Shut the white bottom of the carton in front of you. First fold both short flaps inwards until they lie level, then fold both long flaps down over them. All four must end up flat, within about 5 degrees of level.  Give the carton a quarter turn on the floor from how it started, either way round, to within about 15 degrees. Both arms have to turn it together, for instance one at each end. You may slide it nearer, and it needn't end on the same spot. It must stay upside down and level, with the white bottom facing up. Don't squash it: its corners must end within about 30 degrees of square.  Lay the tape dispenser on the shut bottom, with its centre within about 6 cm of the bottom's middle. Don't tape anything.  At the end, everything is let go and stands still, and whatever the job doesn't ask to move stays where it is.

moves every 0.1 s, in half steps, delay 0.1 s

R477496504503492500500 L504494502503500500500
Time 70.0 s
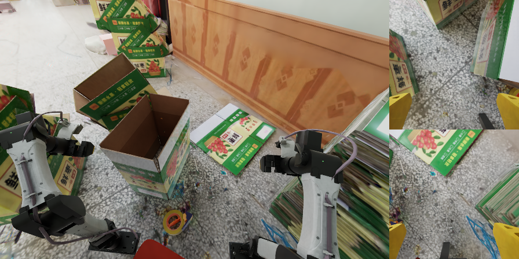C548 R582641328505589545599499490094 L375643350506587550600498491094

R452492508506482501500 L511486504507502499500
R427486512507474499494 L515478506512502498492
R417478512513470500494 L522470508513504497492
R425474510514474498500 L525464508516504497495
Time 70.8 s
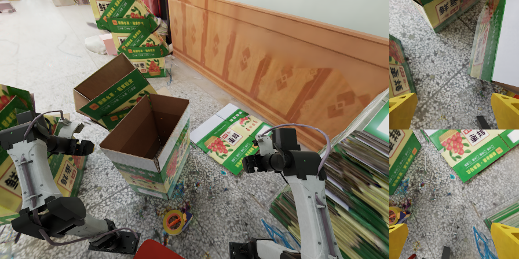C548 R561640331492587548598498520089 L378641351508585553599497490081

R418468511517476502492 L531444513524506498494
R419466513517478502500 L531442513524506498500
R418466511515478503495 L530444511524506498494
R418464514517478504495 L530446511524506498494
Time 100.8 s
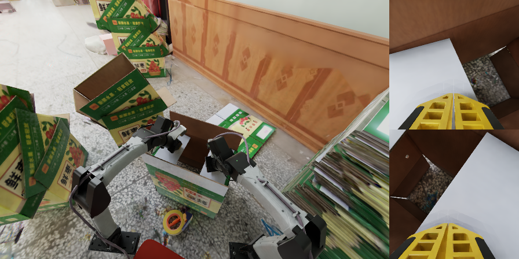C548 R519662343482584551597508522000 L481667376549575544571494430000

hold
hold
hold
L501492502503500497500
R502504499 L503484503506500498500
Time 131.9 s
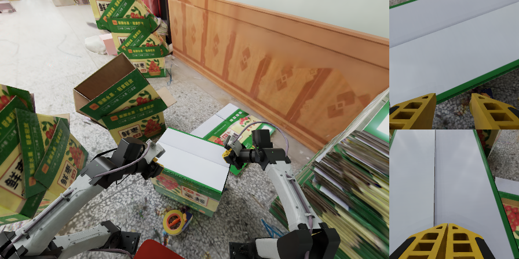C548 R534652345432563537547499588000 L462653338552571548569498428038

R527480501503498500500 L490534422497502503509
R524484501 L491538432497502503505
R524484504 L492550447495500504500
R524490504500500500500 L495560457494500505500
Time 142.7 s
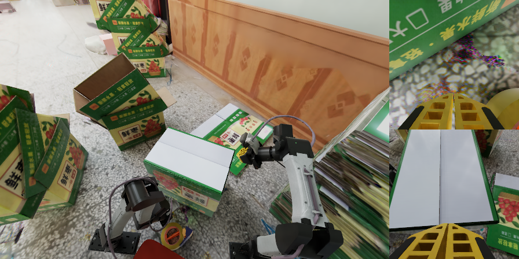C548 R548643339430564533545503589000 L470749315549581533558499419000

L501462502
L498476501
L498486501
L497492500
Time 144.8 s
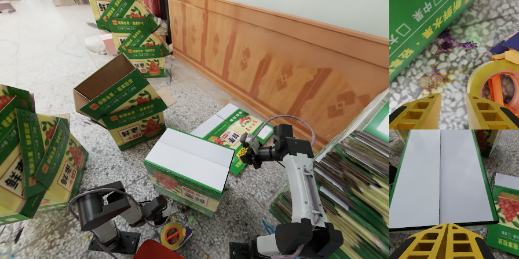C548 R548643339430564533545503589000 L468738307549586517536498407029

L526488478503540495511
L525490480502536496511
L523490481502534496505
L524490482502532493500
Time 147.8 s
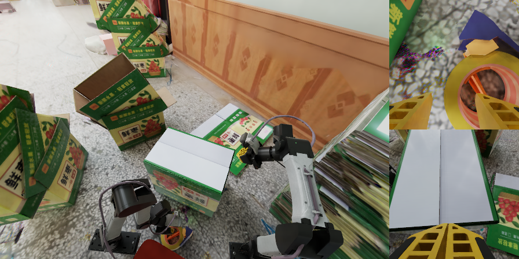C548 R548643339430564533545503589000 L475748297556583498500497400047

L494524505501492504500
L497522505501492504500
L499518506501492502500
L497520505501492502500
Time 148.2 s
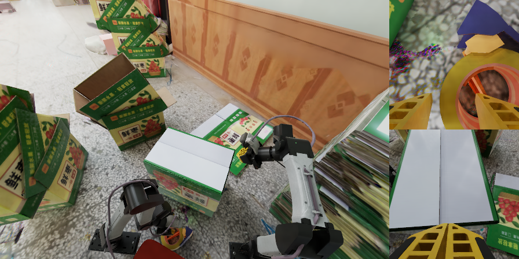C548 R548643339430564533545503589000 L476751297556583497500497400047

L497518505501492504500
L499518506501492504500
L501514507503492503500
L495514507501492504500
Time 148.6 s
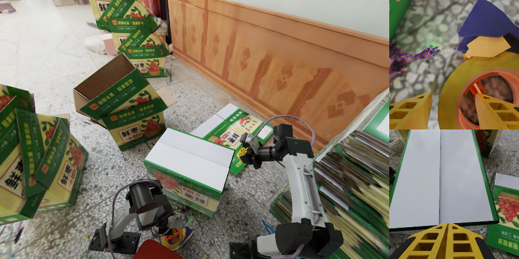C548 R548643339430564533545503589000 L477754297557582497501496400047

L495512507501492504500
L495508507503492503500
L494506505503494503500
L491506505503494503500
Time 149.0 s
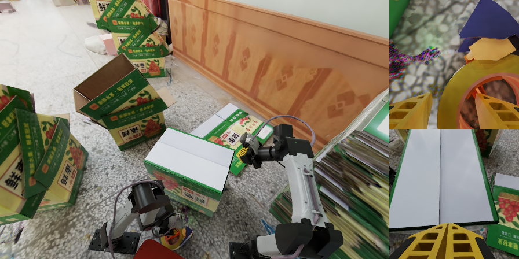C548 R548643339430564533545503589000 L478755297557582498501496400047

L491504508503494503500
L491504508503494503500
L491504508503494503500
L491504505501494504500
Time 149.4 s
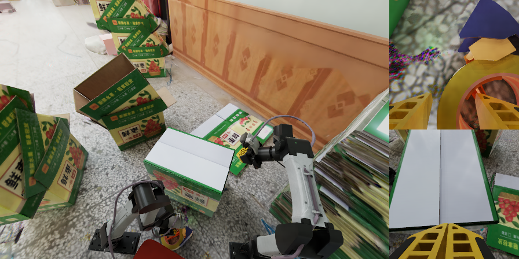C548 R548643339430564533545503589000 L478755297557582498501497400047

L491504505501494504500
L493502504
L494502502
L496502501
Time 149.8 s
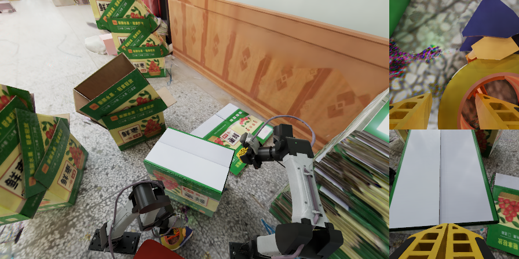C548 R548643339430564533545503589000 L477755297556583499503496400047

hold
hold
hold
hold
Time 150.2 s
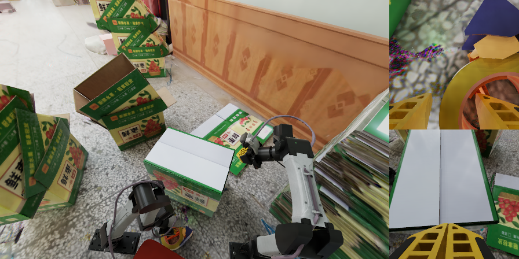C548 R548643339430564533545503589000 L477755298556583500504497400047

hold
hold
hold
hold
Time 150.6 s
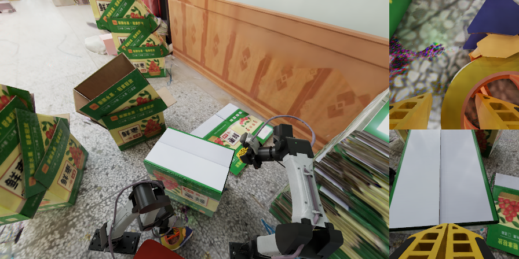C548 R548643339430564533545503589000 L477756298555583501505498400047

L502498499499502498460
L502498499499502498460
L503498500500500497472
L503498497499502498476
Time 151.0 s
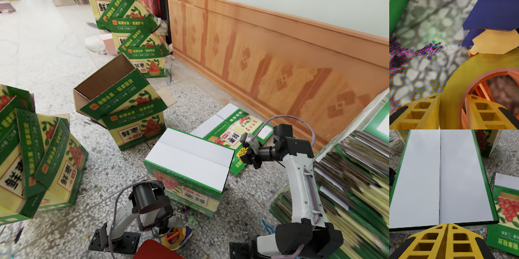C548 R548643339430564533545503589000 L476756298555584501504498400024

L503498497499502498476
L503498500499500498476
L504490502
L504482502
L508466506
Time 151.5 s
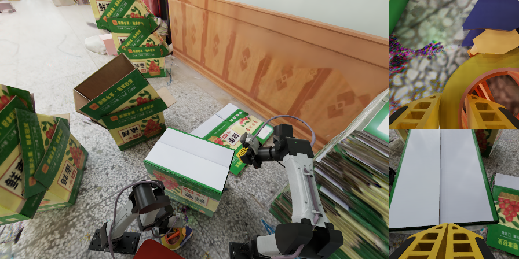C548 R548643339430564533545503589000 L476756298554584500504498400024

L515452508501502494490
L523440512502502490490
L530434517503502485490
L527438517501502486490
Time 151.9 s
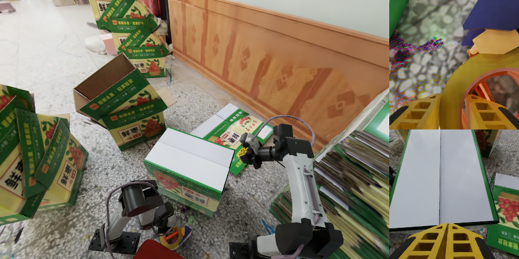C548 R548643339430564533545503589000 L475752298550587500505497400024

L525444518501502486490
L523458512500504487490
L525468508501504486490
L524476506500504487490
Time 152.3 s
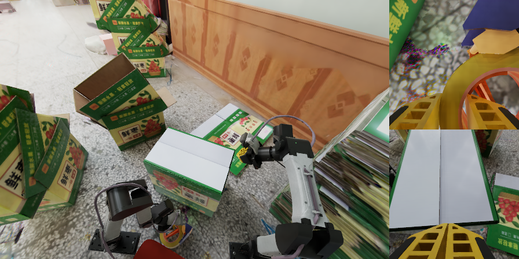C548 R548643339430564533545503589000 L475747299550586501505498400024

L524476506500504487490
L524476506500504487490
L524476506500504487490
L521480503498502488490
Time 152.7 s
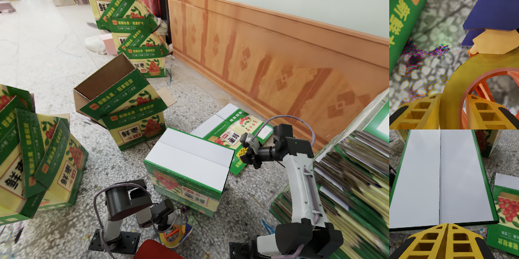C548 R548643339430564533545503589000 L476746300551586501505499400024

L516486500498502491490
L513492500498502494490
L510494502
L508496504
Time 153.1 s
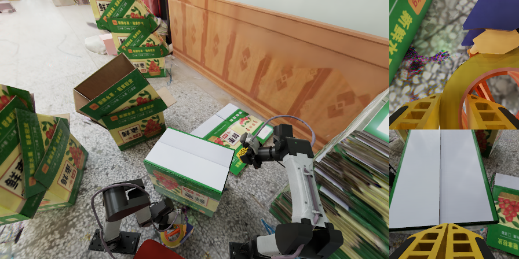C548 R548643339430564533545503589000 L477744300554584500504497400024

L505496503
L504498502
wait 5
L501484502
L504466505500498500490
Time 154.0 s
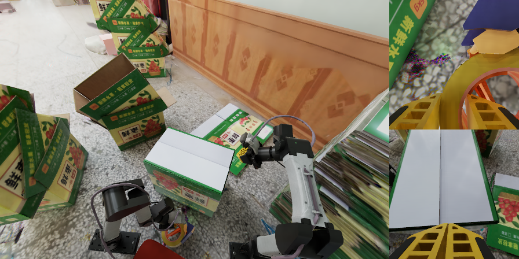C548 R548643339430564533545503589000 L478744300555584500504497400024

L509442508
L515426511503494497490
L517412514502494496490
L518404516502492496490
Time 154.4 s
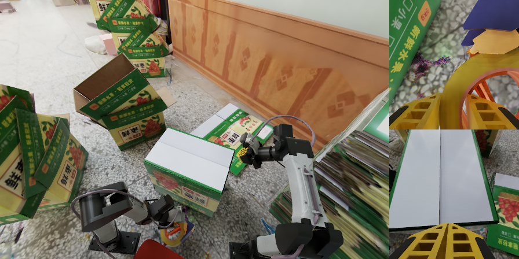C548 R548643339430564533545503589000 L478734300554584499504496400024

L520394517503490497490
L521386519503488495490
L521378522503488495490
L521374522505486496490
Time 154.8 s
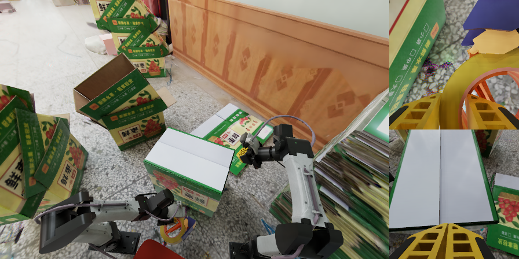C548 R548643339430564533545503589000 L480717301554584500507496400024

L516370523505486496490
L512366524506484495490
L505360522506484495490
L499358521506482495490
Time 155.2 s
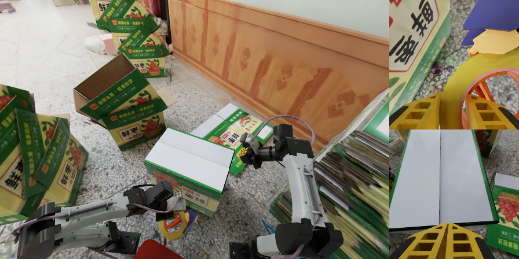C548 R548643339430564533545503589000 L481696303554584502511495401024

L498358523506482495490
L496358524506480495490
L494360531505478496490
L491360536506474498490
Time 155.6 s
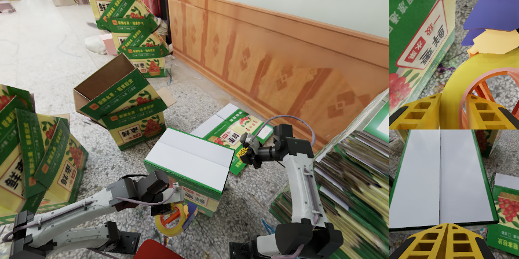C548 R548643339430564533545503589000 L479674304555583506517496402024

L490366547506472498490
L491378557504468499490
L487402576503464503490
L488420588502462506490
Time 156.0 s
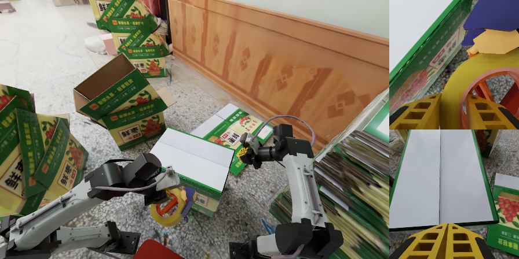C548 R548643339430564533545503589000 L477650309556582514529496404024

L488448596501464507490
L491468599501466510490
L491484586501470510490
L489490587501470510490
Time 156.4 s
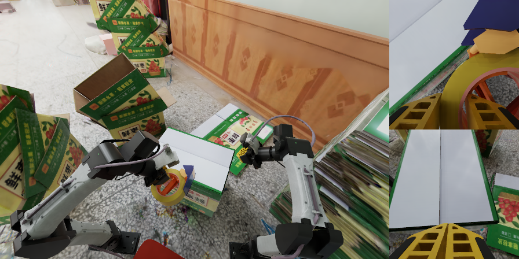C548 R548643339430564533545503589000 L475640323551583523545497411024

L486490590498470510490
L488492586499472508490
L493496589499472508490
L493500589498472510490
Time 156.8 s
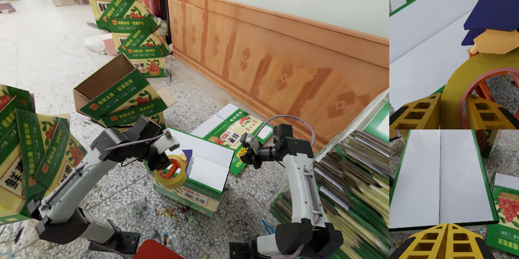C548 R548643339430564533545503589000 L474637336546584529556497417024

L495502575499476508490
L504516570499480508490
L513522565499484508490
L525530568499488506490
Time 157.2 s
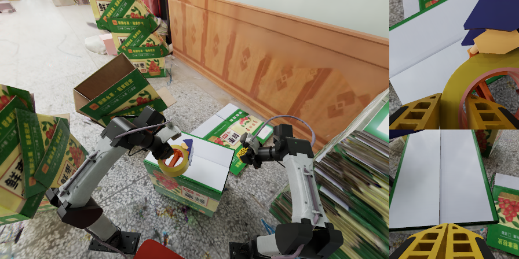C548 R548643339430564533545503589000 L474637347542585532563498422024

L529540569499490506490
L531542565499492506490
L527538558501492507490
L517526543502492506490
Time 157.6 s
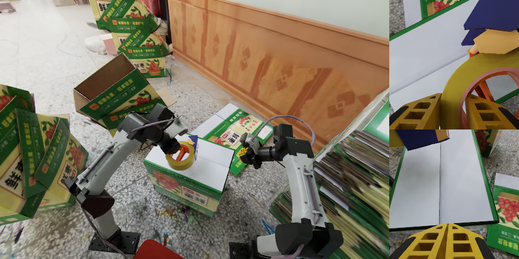C548 R548643339430564533545503589000 L480643356541586532564498423024

L512524537502492506490
L511522532503494503490
L511522532503494503490
L510528528501494504490
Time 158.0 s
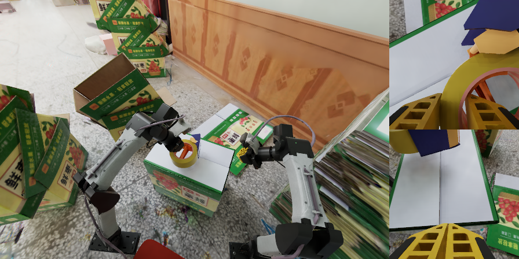C548 R548643339430564533545503589000 L483645360541585533565498424024

L506532523498494507490
L505534522498494507490
L503536519496494508490
L503538519498494507490
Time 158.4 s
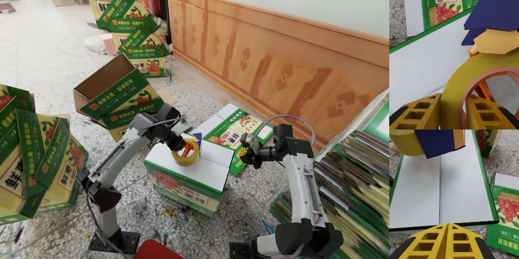C548 R548643339430564533545503589000 L485647362541585534565499424024

L503542519496494508490
L500542516495494509490
L497536513495494509490
L497534513496494508490
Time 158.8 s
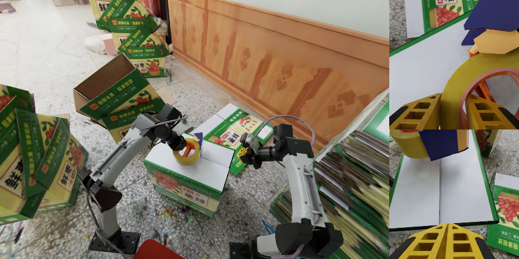C548 R548643339430564533545503589000 L486648364542584534565499424024

L496532511496494508490
L495532509496494508490
L494528508496494508490
L495526507496494508490
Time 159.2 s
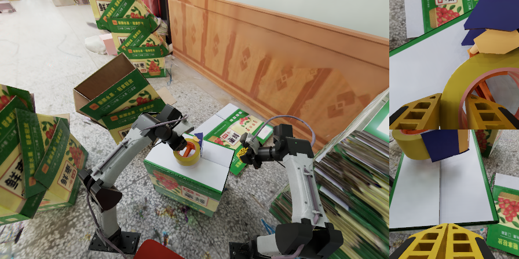C548 R548643339430564533545503589000 L486649364541584534565499424024

L495522507498494507490
L497518505497496505490
L500512503
L501504502
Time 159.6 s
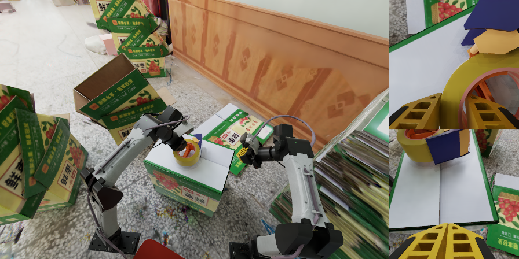C548 R548643339430564533545503589000 L485652365538586534567500425024

hold
L500494497
L500494497
L500494497
L500494497
L502494499
L502494499
L502494499
L502494499
L502494499
L502494499
L500494500
L500494500
L500494500
L502494499
L502496499
L500500500
L500502500
L502504499
L502506499
L499508498
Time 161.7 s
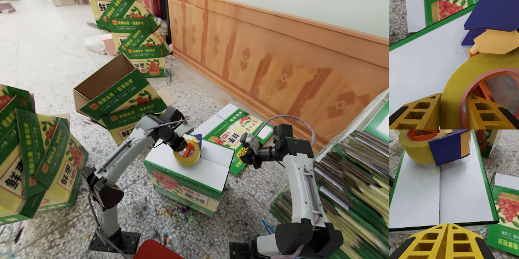C548 R548643339430564533545503589000 L485653365538586534567500426024

L497512497
L498516494
L496516493
L496512493
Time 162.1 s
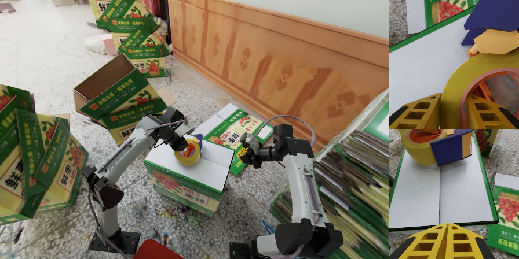C548 R548643339430564533545503589000 L486654366538586534567500426024

L495508494
L495506494
L495506491
L494504490
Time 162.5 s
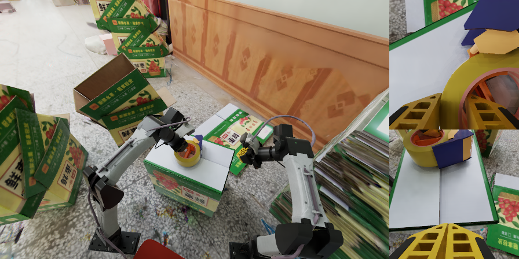C548 R548643339430564533545503589000 L486656366537587533567500426024

L494504490
L495504491
L495506491
L494506492
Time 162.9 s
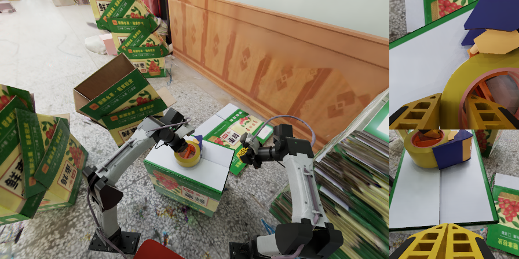C548 R548643339430564533545503589000 L486656366537586534567500426024

L494508492
L492506491
L494506490
L494506490
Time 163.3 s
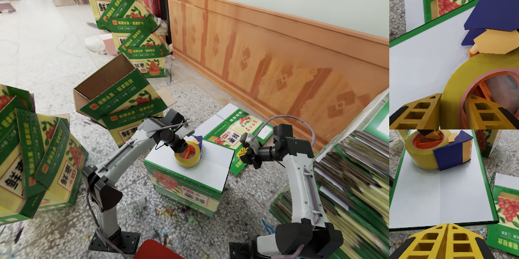C548 R548643339430564533545503589000 L486657366537586534567500426024

L494506490
L495508491
L495510491
L495512491
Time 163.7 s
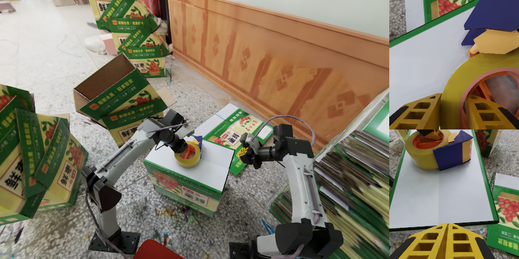C548 R548643339430564533545503589000 L486657366538586534567500426024

L500500500500500500490
hold
hold
hold
